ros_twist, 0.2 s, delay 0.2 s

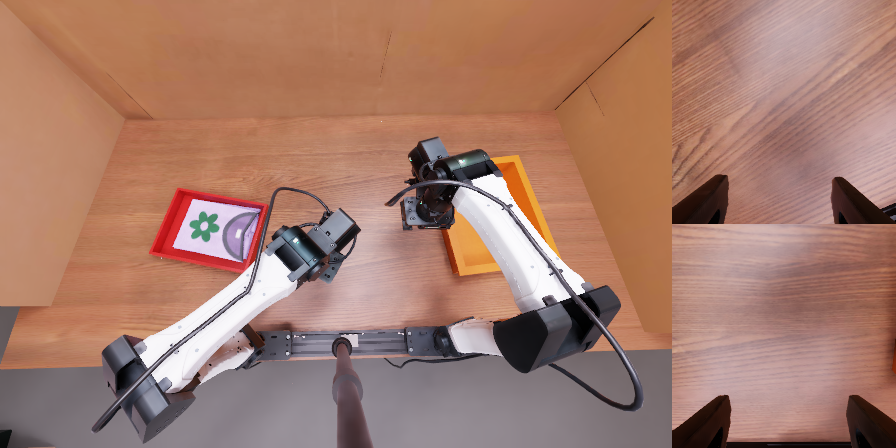R 274 -171 184, -1 0 -100, 0 -100 0, 55. L 198 66 166, 20 -5 -98, -51 -86 -6, 49. Camera 63 32 796, 33 -1 -94, -2 -100 0

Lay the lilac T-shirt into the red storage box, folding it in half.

right_twist: {linear: {x: 0.000, y: 0.000, z: 0.000}, angular: {x: 0.00, y: 0.00, z: 0.00}}
right_gripper: {position: 0.056}
left_twist: {linear: {x: 0.000, y: -0.003, z: 0.003}, angular: {x: -0.04, y: 0.00, z: -0.01}}
left_gripper: {position: 0.049}
